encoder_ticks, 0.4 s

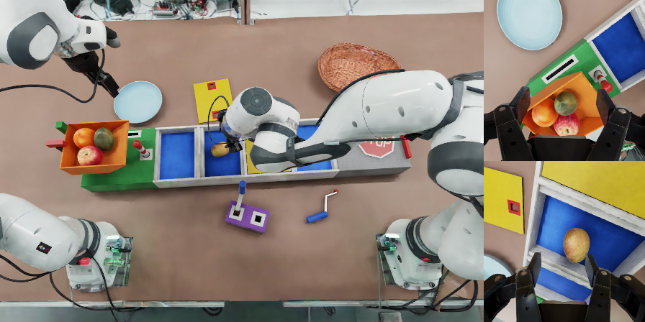R joints 49 23 12 -114 -17 157 142, 329 85 147, 17 29 -94, -90 -36 -27, 57. L joints -28 -24 10 -136 5 113 15, 408 419 332, 1 1 -100, -57 -82 -1, 74. Camera -80 9 1036, 34 2 -94, -1 -100 -2
2604,2313,2181,748,1853,3831,3660,57,1734,1771,2161,504,2103,3334,2223,74

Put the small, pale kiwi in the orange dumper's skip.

2519,2192,2235,649,1952,3788,3521,58,1694,1794,2125,472,2078,3384,2206,74
